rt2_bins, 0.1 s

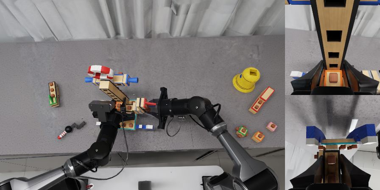R 276 -16 153, 18 75 -64, -98 11 -15, 31. L 304 87 182, 91 -20 -35, -14 -97 19, 31. Camera -6 -8 888, 42 1 -91, -2 -100 -2

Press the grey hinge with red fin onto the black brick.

0 128 129 128 129 128 128 255 127 126 129 127 128 126 255
